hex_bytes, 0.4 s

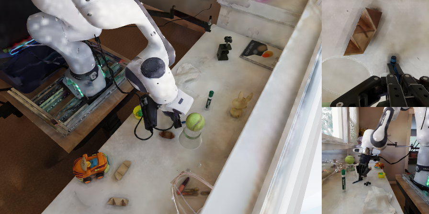R 70 729 436, 27 96 6, -23 0 97, 6. Camera 745, 0 82 57, 100 0 0

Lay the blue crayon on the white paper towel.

7FD7FF5B8800800800FFF
